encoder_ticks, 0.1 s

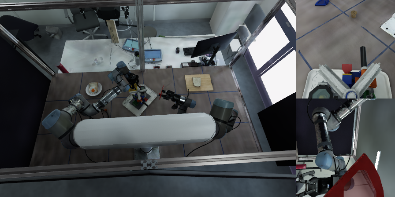R joints 35 -78 108 22 90 -68, 397 -155 481, 34 92 20, -8 -19 98, 83. L joints -55 -144 -79 -89 -156 76, 561 62 305, -32 -40 -86, -77 64 -1, 44. Camera -192 -6 1651, 42 -3 -91, -7 -100 0
2443,1157,3276,2299,3078,1274,83,1421,408,1151,1033,271,2909,44

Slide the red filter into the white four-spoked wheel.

2440,1160,3276,2299,3074,1271,44,1421,408,1151,1033,271,2909,44
